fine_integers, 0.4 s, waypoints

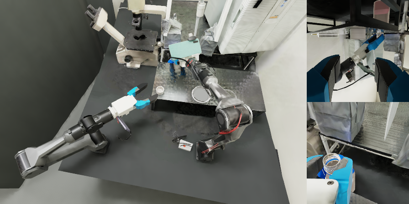R 506 -113 174, 79 24 -56, 29 -96 0, 37. L 223 24 227, 64 -76 -13, 77 64 0, 66. Camera -198 -4 907, 47 1 -88, 6 -100 2
50614,-11296,17386,-26335,-3948,-13960,3710,22347,2420,22654,7409,15761,-6448,6553

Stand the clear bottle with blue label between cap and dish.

50720,-11303,17556,-26226,-3930,-14010,0,22347,2419,22635,7415,15770,-6445,6580
